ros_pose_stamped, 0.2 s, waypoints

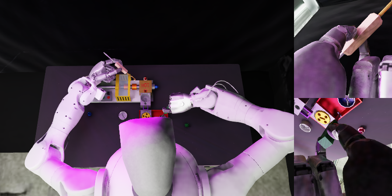R 369 -101 170, 27 35 -90, -1 -93 -36, 12, tips -45 -84 196, -44 -104 196, -28 -77 98, -6 -78 91, 12 -85 82. L 519 119 331, -5 -96 26, 90 -15 -40, 12, tips -43 87 192, -44 108 193, -26 79 99, -6 81 93, 13 87 83. Camera 22 17 1262, 35 -1 -94, -3 -100 0
right_pose: {position: {x: 0.3692, y: -0.1013, z: 0.1703}, orientation: {x: -0.974, y: 0.028, z: -0.131, w: 0.181}}
right_gripper: {position: 0.0120}
right_thumb: {thumb_x: -0.0447, thumb_y: -0.0838, thumb_z: 0.1964}
right_index: {index_x: -0.0440, index_y: -0.1035, index_z: 0.1962}
right_middle: {middle_x: -0.0280, middle_y: -0.0772, middle_z: 0.0979}
right_ring: {ring_x: -0.0064, ring_y: -0.0776, ring_z: 0.0915}
right_little: {little_x: 0.0124, little_y: -0.0845, little_z: 0.0818}
left_pose: {position: {x: 0.5188, y: 0.1193, z: 0.3314}, orientation: {x: 0.341, y: 0.503, z: -0.679, w: 0.412}}
left_gripper: {position: 0.0122}
left_thumb: {thumb_x: -0.0427, thumb_y: 0.0865, thumb_z: 0.1922}
left_index: {index_x: -0.0439, index_y: 0.1077, index_z: 0.1931}
left_middle: {middle_x: -0.0263, middle_y: 0.0792, middle_z: 0.0988}
left_ring: {ring_x: -0.0061, ring_y: 0.0815, ring_z: 0.0932}
left_little: {little_x: 0.0128, little_y: 0.0865, little_z: 0.0830}

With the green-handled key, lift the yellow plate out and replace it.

right_pose: {position: {x: 0.3695, y: -0.1020, z: 0.1699}, orientation: {x: -0.975, y: 0.022, z: -0.132, w: 0.180}}
right_gripper: {position: 0.0000}
right_thumb: {thumb_x: -0.0448, thumb_y: -0.0834, thumb_z: 0.1966}
right_index: {index_x: -0.0439, index_y: -0.1032, index_z: 0.1961}
right_little: {little_x: 0.0124, little_y: -0.0846, little_z: 0.0817}
left_pose: {position: {x: 0.5361, y: 0.1402, z: 0.3465}, orientation: {x: 0.400, y: 0.528, z: -0.600, w: 0.449}}
left_gripper: {position: 0.0000}
left_thumb: {thumb_x: -0.0431, thumb_y: 0.0858, thumb_z: 0.1926}
left_index: {index_x: -0.0436, index_y: 0.1070, index_z: 0.1928}
left_middle: {middle_x: -0.0262, middle_y: 0.0791, middle_z: 0.0990}
left_ring: {ring_x: -0.0060, ring_y: 0.0814, ring_z: 0.0933}
